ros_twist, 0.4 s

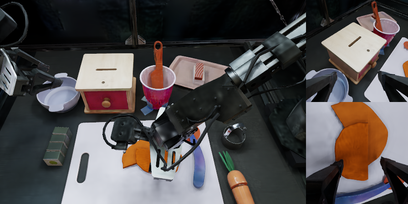R -52 -68 33, 23 12 -97, 96 -18 21, 63. L 88 183 177, 49 -66 -57, -78 -62 5, 63. Camera -315 -37 537, 65 -3 -76, -4 -100 0

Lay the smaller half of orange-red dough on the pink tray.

right_twist: {linear: {x: -0.014, y: 0.017, z: 0.023}, angular: {x: 0.06, y: 0.01, z: 0.04}}
right_gripper: {position: 0.063}
left_twist: {linear: {x: 0.000, y: 0.000, z: 0.000}, angular: {x: 0.00, y: 0.00, z: 0.00}}
left_gripper: {position: 0.063}
